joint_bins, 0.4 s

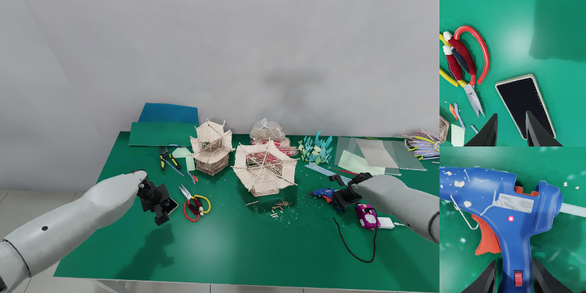R joints -51 -41 89 37 -63 -37 23, 643 -468 22, 16 7 -99, 33 -94 -1, 35. L joints 38 50 -66 -81 -46 -29 50, 581 283 122, 15 -17 -97, -44 87 -22, 27. Torso joints -133. Base. Camera 159 59 909, 69 0 -73, 0 -100 0

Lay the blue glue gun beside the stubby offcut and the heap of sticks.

128 123 127 142 127 122 119 0 128 128 128 128 128 128 128 78 128 128 128 128
